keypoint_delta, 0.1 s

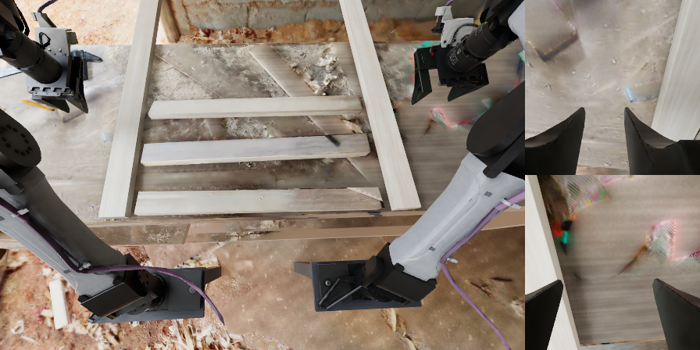R 433 476 376, 7 97 23, 99 -9 7, 86. L -439 484 340, -10 97 20, 99 9 4, 38. Camera 566, 2 94 33, 100 -2 0

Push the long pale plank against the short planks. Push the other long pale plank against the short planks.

R500506499496501495505500497 L500500500504500500496500500
